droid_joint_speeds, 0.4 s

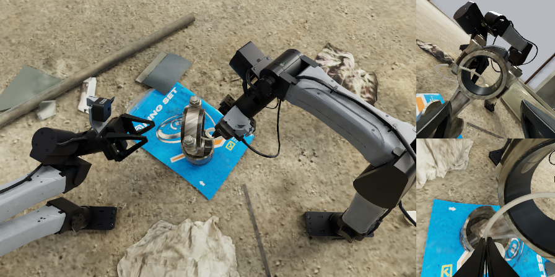R joints 42 118 109 -71 -51 -104, 227 -16 207, -44 65 -63, 58 73 35, 3. L joints -24 72 18 67 56 -53, 213 155 258, 17 -98 13, -76 -4 65, 72. Camera 54 -4 717, 30 2 -95, 2 -100 -2

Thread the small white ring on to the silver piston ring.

[-0.01, 0.04, 0.04, -0.06, -0.05, -0.05, 1.00, 0.00, 0.00, 0.00, 0.00, 0.00, 0.00, 0.26]
